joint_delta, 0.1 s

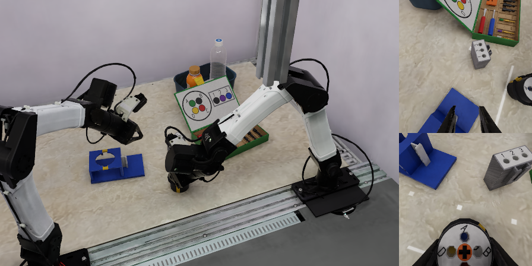R joints 83 112 71 -27 40 58, 160 2 59, 67 20 -71, 29 -96 0, 56. L joints -41 88 60 -21 16 17, 279 93 141, 29 -62 -73, -90 -43 0, 26. Camera -643 245 909, 72 -27 -64, -36 -93 -1

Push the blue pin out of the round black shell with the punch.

R499491500496501500459 L500500500500500500499
